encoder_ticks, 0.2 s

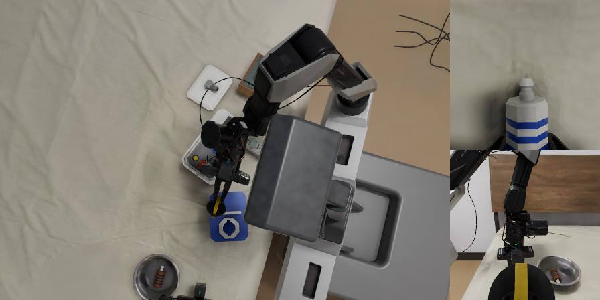R joints 45 110 -48 -38 35 -34, 257 60 236, 0 94 -34, 100 0 0, 8. L joints 5 116 -28 -17 -1 86, 232 350 13, 0 0 -100, -99 -14 0, 25. Camera 235 71 1062, 5 -17 -98, -96 -28 0
2563,3299,1497,1611,2450,1663,8,2106,3369,1731,1859,2033,3026,25

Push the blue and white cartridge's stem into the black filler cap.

2563,3299,1497,1611,2450,1663,0,2107,3324,1722,1909,2031,3028,13
